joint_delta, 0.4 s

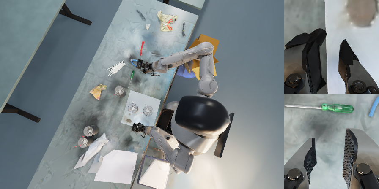R joints -6 -16 8 -118 -5 35 43, 493 -278 285, 67 12 -74, 17 -98 0, 26. L joints 101 -73 -62 -100 81 35 -20, 372 216 23, 81 15 -57, 9 -99 -12, 11. Camera 319 90 1424, 7 -14 -99, -92 -39 -1

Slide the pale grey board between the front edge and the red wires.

R500500500500500500500499 L502502495499499496499498
